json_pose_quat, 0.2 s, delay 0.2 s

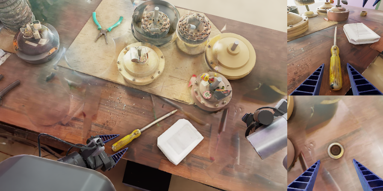R 451 -460 73, 42 -22 -88, -47 -88 0, 79. L 308 -5 27, 68 -65 -33, -69 -72 -1, 54. Camera 128 -125 972, 36 8 -93, 22 -98 0
{"right": {"position": [0.451, -0.460, 0.073], "rotation": [0.057, 0.940, -0.237, 0.238], "gripper": 0.079}, "left": {"position": [0.308, -0.005, 0.027], "rotation": [0.213, 0.757, -0.307, 0.536], "gripper": 0.054}}

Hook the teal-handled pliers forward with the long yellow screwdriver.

{"right": {"rotation": [0.057, 0.941, -0.237, 0.237], "gripper": 0.080}, "left": {"position": [0.309, -0.005, 0.015], "rotation": [0.214, 0.757, -0.307, 0.536], "gripper": 0.053}}
